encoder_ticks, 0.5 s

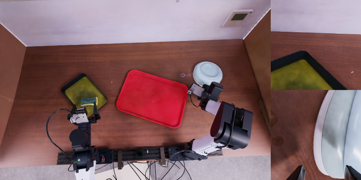R joints -25 101 35 23 1 -89, 365 -419 44, 66 -33 -68, 61 -29 73, 35. L joints 5 1 0 -5 0 0, 245 272 183, 99 10 -10, 10 -100 -1, 96. Camera 29 26 908, 37 -1 -93, -4 -100 0
1759,3192,2446,2307,2059,1034,35,2109,2055,2051,1987,2050,2045,96

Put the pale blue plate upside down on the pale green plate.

1763,3153,2788,1774,2060,1047,26,2109,2055,2051,1987,2050,2045,96
